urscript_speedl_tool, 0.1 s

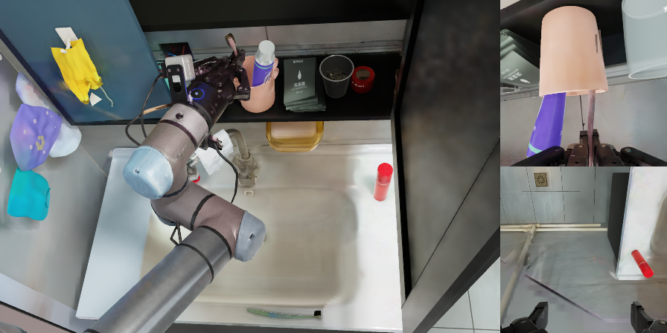R 384 754 345, 4 87 49, -100 -1 9, 88. L -119 698 624, 43 15 89, -89 -11 45, 6. Camera 1181, -12 87 48, 99 13 0

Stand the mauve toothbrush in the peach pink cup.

speedl(in_tool([0.000, 0.000, 0.000, 0.00, 0.00, 0.00]), a=5) # right
rq_move(0) # right
speedl(in_tool([0.009, 0.007, 0.012, 0.02, 0.12, -0.11]), a=5) # left
rq_move(255) # left
